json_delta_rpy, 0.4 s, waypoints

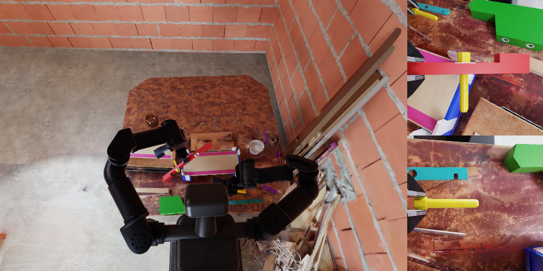R 244 -118 60, 1 31 -95, 100 -4 0, 17. L 399 97 192, -21 -19 -96, 90 34 -26, 16. Camera -90 4 1328, 49 -1 -87, -4 -100 -1

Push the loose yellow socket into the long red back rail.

{"right": {"grip": 0.00}, "left": {"position": {"x": -36.8, "y": -28.2, "z": 3.6}, "rotation": {"roll": 5.0, "pitch": 0.3, "yaw": 4.5}, "grip": 0.00}}
